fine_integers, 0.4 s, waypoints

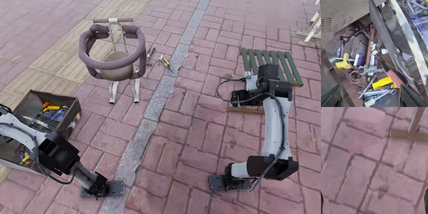R 277 -354 319, 48 -1 -87, -1 -100 1, 98. L 215 645 248, 34 32 -88, 68 -73 0, 57. Camera -200 42 978, 57 -3 -82, -5 -100 0
27665,-35444,31851,30293,-121,7830,9816,21486,64471,24832,-26856,-10571,-6688,5710

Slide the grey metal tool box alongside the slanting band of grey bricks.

27656,-35437,31857,30296,-117,7830,9820,33443,57136,24408,-29289,-1746,-7340,5796
